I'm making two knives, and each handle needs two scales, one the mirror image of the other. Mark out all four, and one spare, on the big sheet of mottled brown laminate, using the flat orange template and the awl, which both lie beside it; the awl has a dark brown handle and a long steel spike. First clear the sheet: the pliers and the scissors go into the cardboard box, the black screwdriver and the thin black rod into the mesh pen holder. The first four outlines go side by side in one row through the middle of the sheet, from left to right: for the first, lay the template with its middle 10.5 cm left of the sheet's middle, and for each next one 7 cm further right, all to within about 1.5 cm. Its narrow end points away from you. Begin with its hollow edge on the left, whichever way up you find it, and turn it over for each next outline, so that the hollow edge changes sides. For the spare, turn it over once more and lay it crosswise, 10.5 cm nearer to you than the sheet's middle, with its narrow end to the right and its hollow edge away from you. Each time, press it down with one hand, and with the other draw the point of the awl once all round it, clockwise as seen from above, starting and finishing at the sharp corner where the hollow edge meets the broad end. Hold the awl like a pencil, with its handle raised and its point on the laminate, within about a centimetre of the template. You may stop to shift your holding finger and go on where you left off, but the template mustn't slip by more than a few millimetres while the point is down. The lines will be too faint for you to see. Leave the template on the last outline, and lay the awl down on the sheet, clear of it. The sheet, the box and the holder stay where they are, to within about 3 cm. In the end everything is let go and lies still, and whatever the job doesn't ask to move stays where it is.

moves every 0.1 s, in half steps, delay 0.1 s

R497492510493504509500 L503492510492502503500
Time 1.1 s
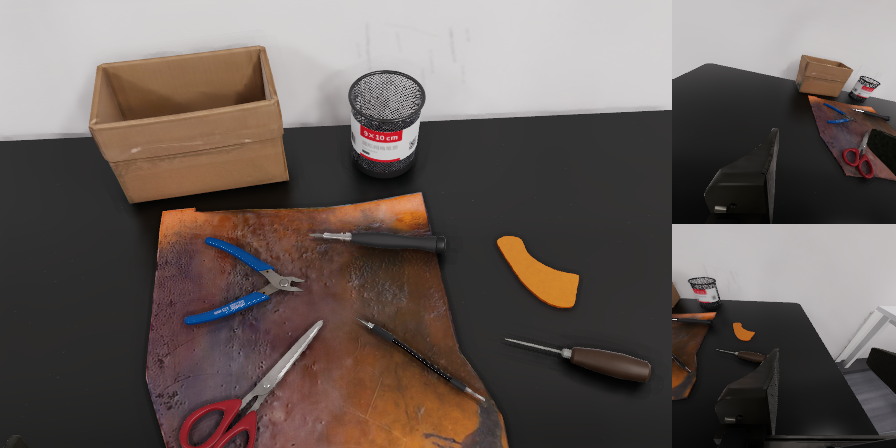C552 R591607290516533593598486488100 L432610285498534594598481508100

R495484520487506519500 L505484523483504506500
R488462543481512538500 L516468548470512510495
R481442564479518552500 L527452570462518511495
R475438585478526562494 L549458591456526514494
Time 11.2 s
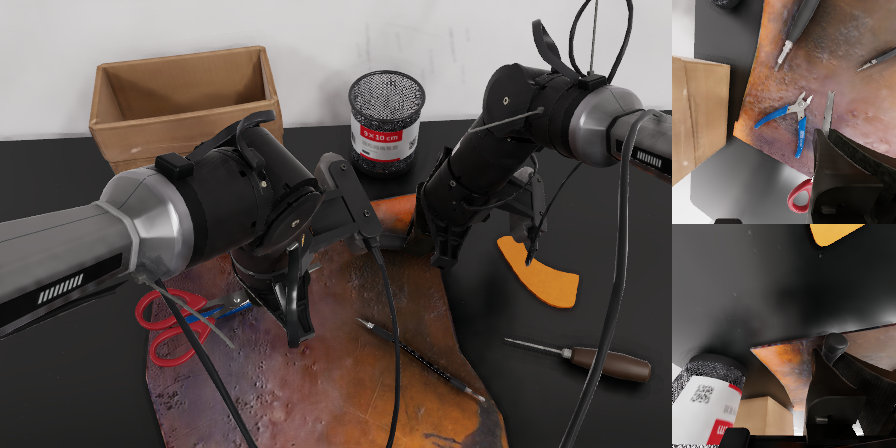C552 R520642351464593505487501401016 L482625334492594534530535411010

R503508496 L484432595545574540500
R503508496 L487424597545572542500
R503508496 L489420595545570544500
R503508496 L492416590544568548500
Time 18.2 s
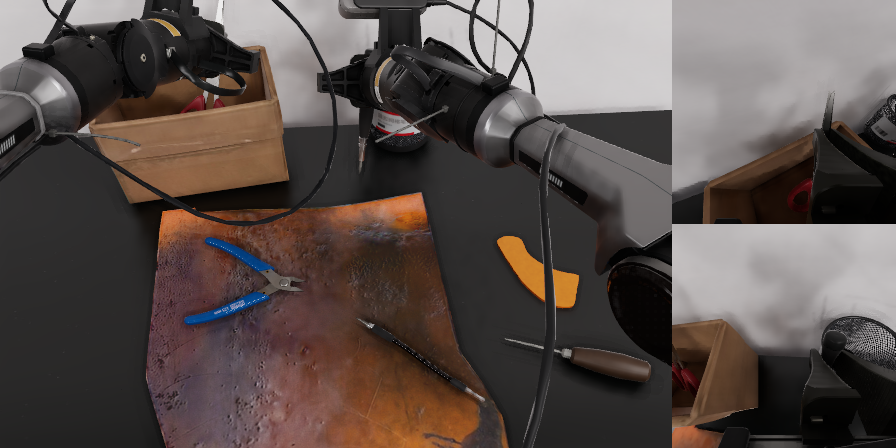C552 R509618396482559578598511515036 L466609397520553582596507472010

R507466511505504505500 L518534498499500496500
R507468511505504505500 L516520498
R503474506 L512510498
R502484502 L512502498501500496520
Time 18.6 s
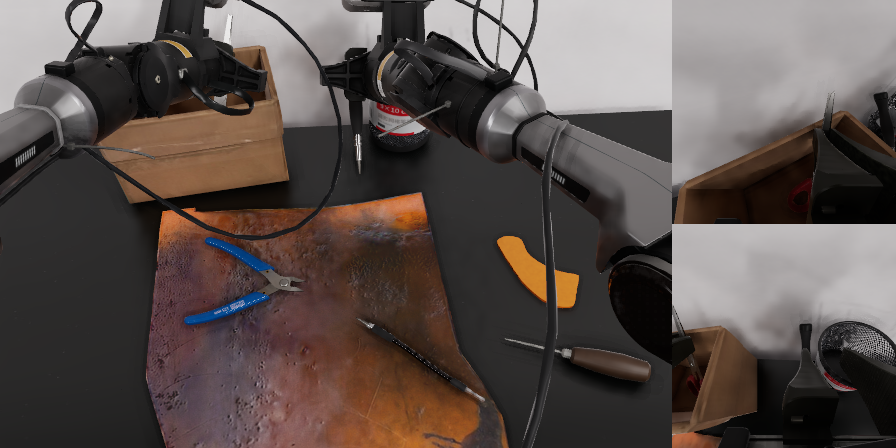C552 R509616397482558579598513513038 L467613397520554581596507472010

R500488500 L512498498501500496520
R500490500 L512498498501500496513
R500494500 L512498498
L510498499
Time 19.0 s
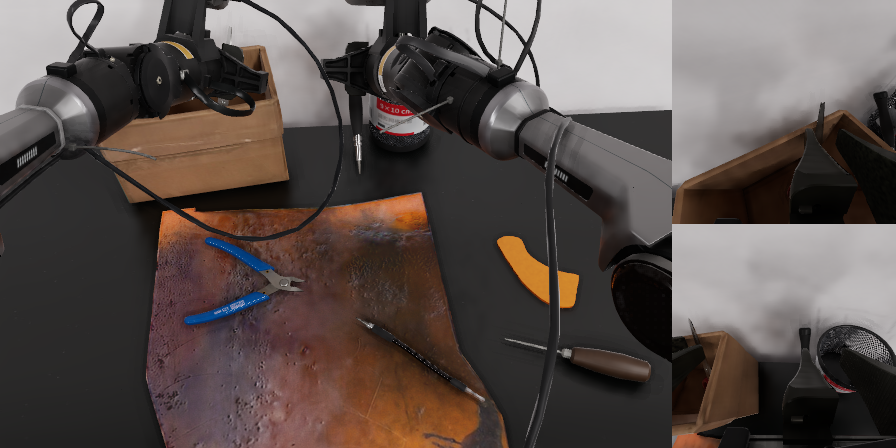C552 R510614397482557580598513513038 L468613397521554582596507471030

L504500499
hold
hold
hold
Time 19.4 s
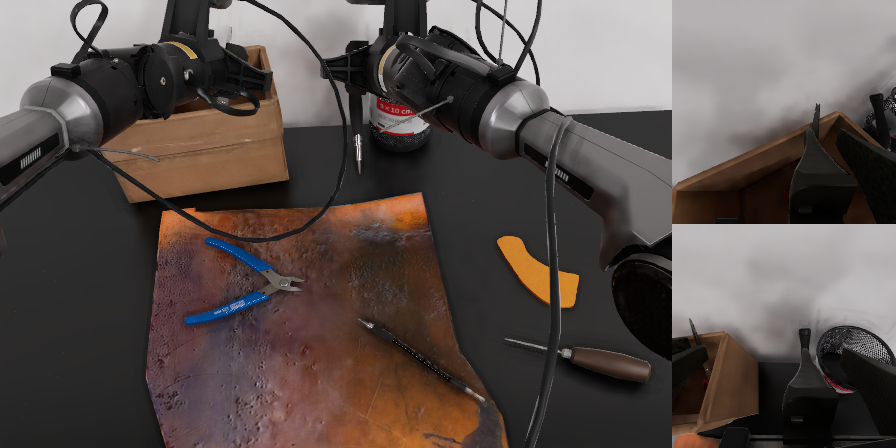C552 R510614397482557580598513513038 L468613397521554582596505472030

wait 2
R500494482 L494484483
R501490464 L491468464
R499488445 L484448437495494491500
R492490434 L480432419492488481500
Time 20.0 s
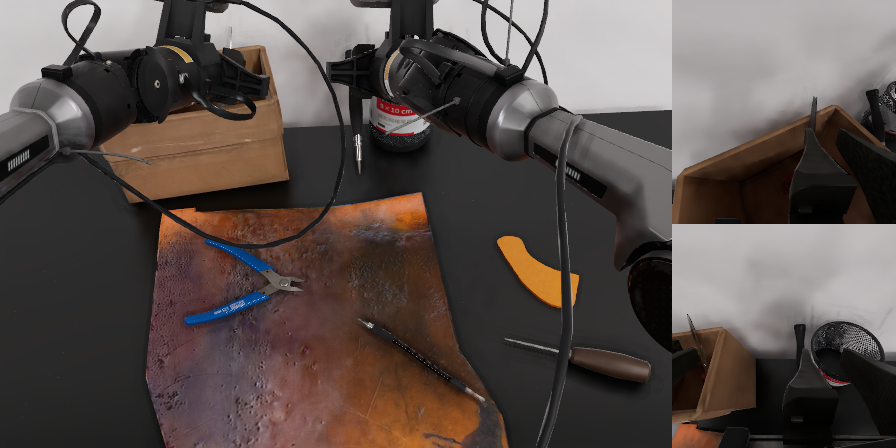C552 R512613392484558580599512511038 L467608390521555581596503473030

R487510442498500498500 L480446411479476463507
R480532453497502496500 L480470407466468449507
R474556470493504489500 L484502409455460440509
R476574481492508487500 L485522413452456437506
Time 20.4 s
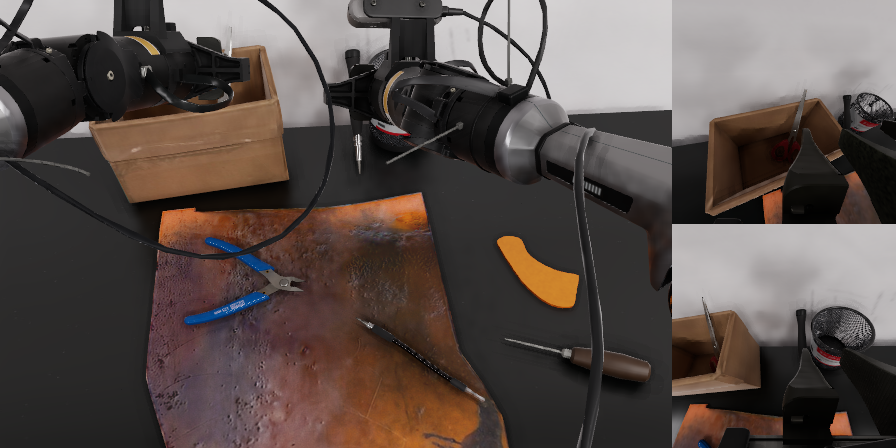C552 R509616385485559580599510511038 L465602375523561576596475492040

R478588487490510485500 L487534418448452439507
R481596489490512483500 L488536420447450441505
R483582492492510485500 L490538422447446443507
R485566492494508487500 L492540422447446445505
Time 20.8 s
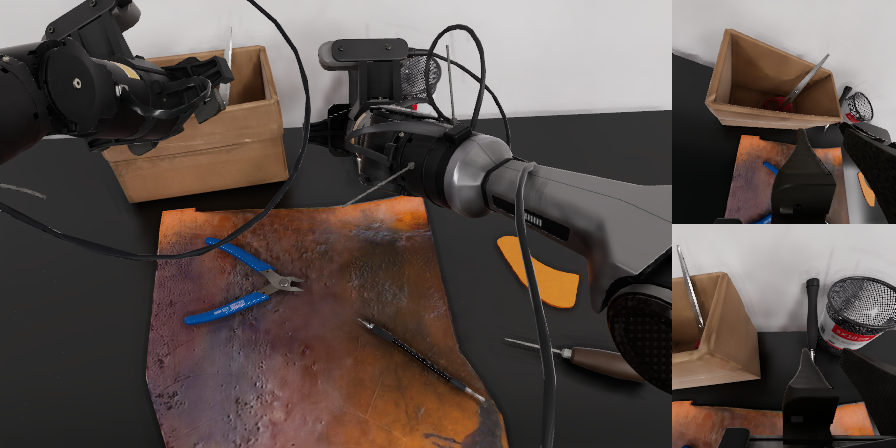C552 R506628383493563578600503507038 L465606364525572565584450523048

R491542495497506492500 L494544423444444448508
R496524497499504496500 L496544423444444450506
R500514498 L496546423443442454507
R500510498 L498546423441440456505
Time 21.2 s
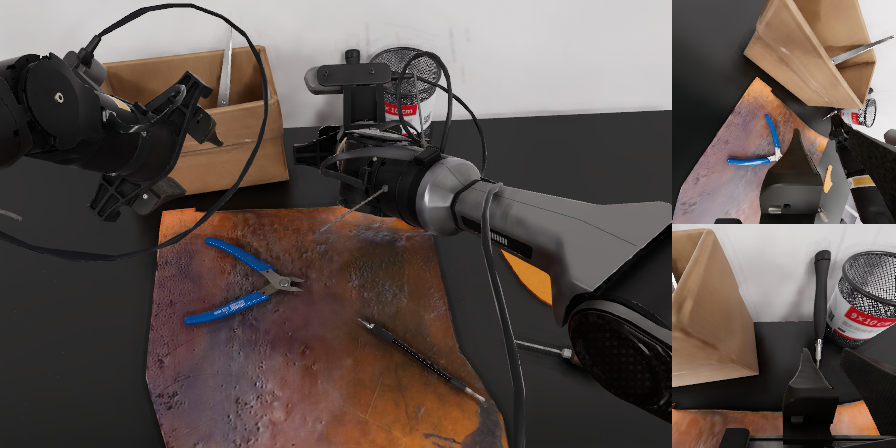C552 R505632383496564577600501505038 L465613352527581551555443561057

R500510498 L500548425441438460508
R500510498 L500548425440436462506
R500510498 L502552426438436466507
R498508498 L501552428437436470505
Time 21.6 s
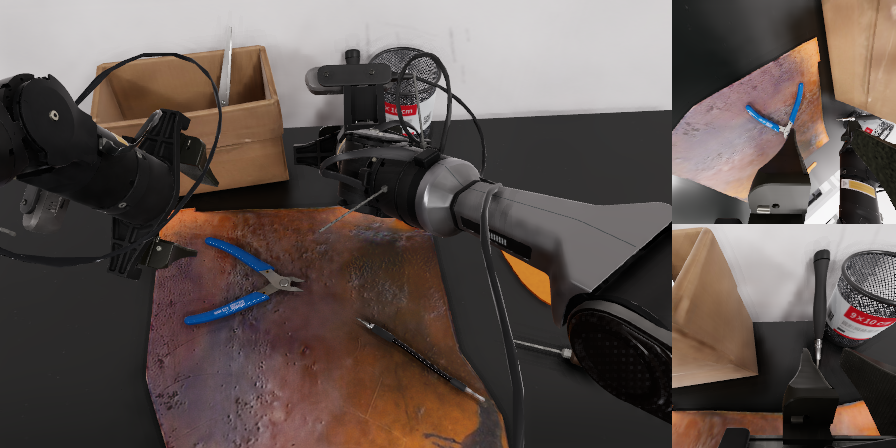C552 R505632383496564577600500504038 L466619340530589535518459589066

R498504498 L503560434437438476507
L502570440436440479505
L500570454445454487500
L499564464457466490500
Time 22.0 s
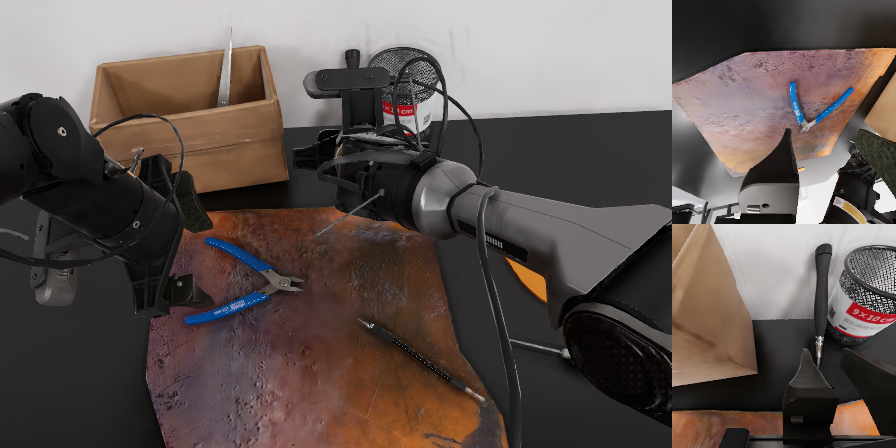C552 R505633382497564577600500504038 L467627333532593519483486598073

L497542475472482496500
L496524485484490498500
L494514487488496498500
L494510487490498499500
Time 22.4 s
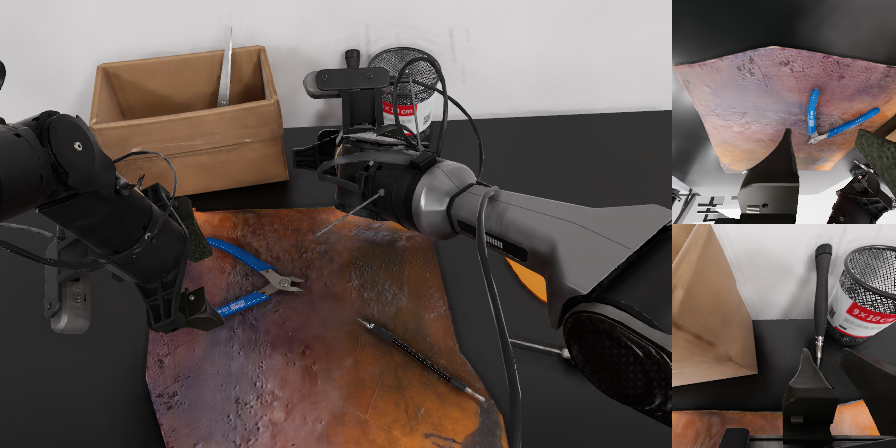C552 R505633382497564577600500504038 L468631331533594514476495597073

L496510487490498501500
L495510489492500501500
L497508492494500501500
L497504496
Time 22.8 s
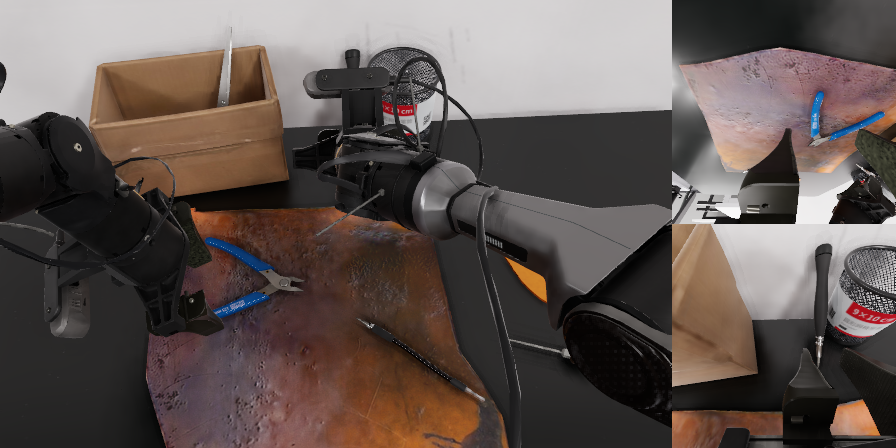C552 R505633382497564577600500504038 L467632330533594511475498597073

hold
hold
hold
hold
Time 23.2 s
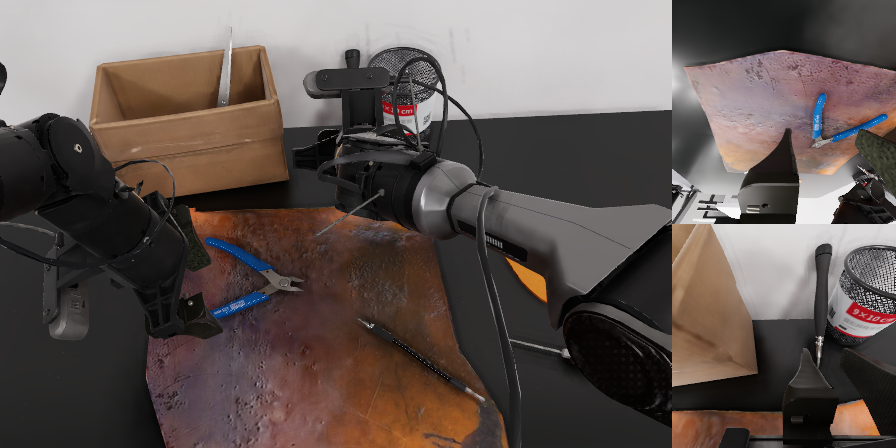C552 R505633382497564577600500504038 L467633330533594510475499597073

hold
hold
hold
R500510514500498500493 L503518504500500500473
R503520527500496500493 L505538509500500500473
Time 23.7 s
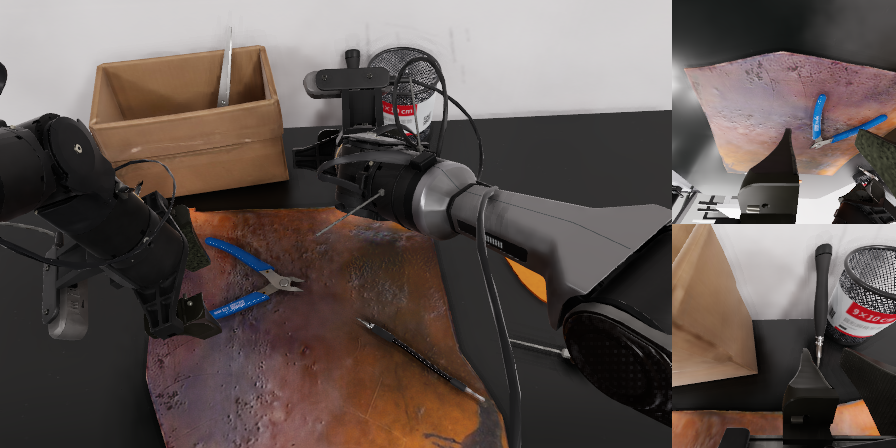C552 R505633383497564577600500504035 L467633330532594509475499597061

R503528537500496500493 L507546509500500498473
R507532539 L509546511502500498487
R502526534 L507544507504500499494
R496520528 L506544503
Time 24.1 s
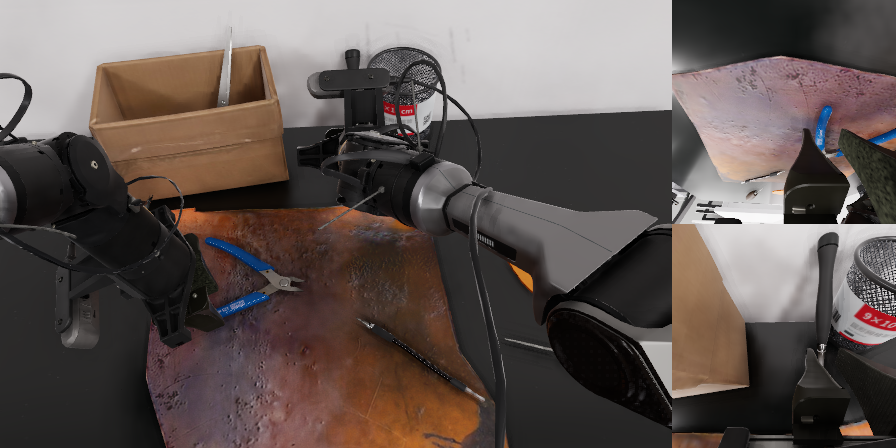C552 R505638388497564577600499505029 L467642330532594508475500597035

R496512518 L506532501
R499506510 L506520501
R501502506 L504512501
R501500504 L502504498
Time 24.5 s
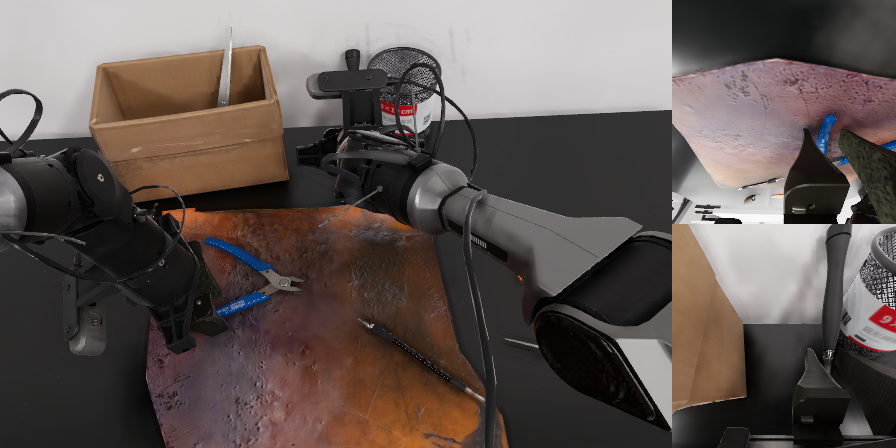C552 R505639389496564577600499505029 L467643331533594509475499597035

R501500504500498502472 L502504498500500500465
R503502504500498502472 L502506498500500500465
R501500504500500502486 L502506498500500500480
R499500504500498502491 L502506498502500500490
